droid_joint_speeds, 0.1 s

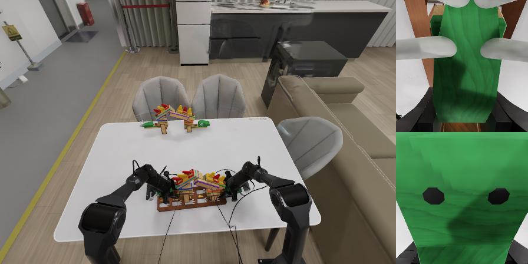R joints 10 114 -65 41 50 68, 336 -122 32, -3 50 -86, -100 -7 -1, 31. L joints -12 105 -64 -38 52 -83, 322 111 81, 3 -50 -87, 100 7 -1, 31. Camera -68 23 907, 69 -3 -72, -5 -100 0

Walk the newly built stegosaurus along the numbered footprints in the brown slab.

[0.00, 0.00, 0.00, 0.00, 0.00, 0.00, 1.00, -0.05, 0.03, -0.01, -0.01, -0.04, -0.03, 1.00]
